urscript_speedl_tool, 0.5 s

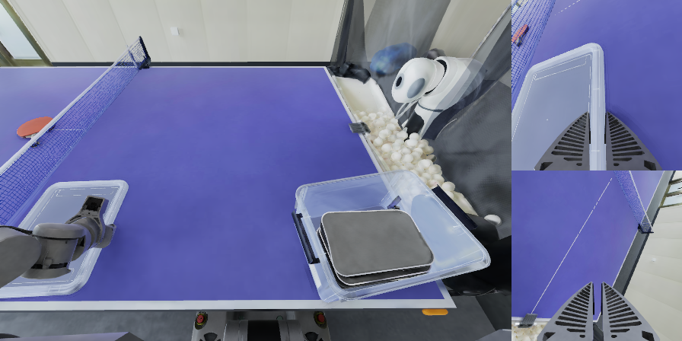R 104 71 643, -28 74 61, -45 -66 60, 13. L -489 626 305, -39 77 50, 90 43 5, 26. Base. Head 0 49. Camera 650, 0 75 66, 100 0 0

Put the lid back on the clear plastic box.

speedl(in_tool([0.001, 0.000, -0.001, 0.00, 0.00, 0.00]), a=5) # right
rq_move(226) # right
speedl(in_tool([-0.001, 0.001, 0.002, 0.00, 0.00, 0.00]), a=5) # left
rq_move(255) # left
set_base([0.000, 0.000, 0.000])
set_head([0.00, 0.00])
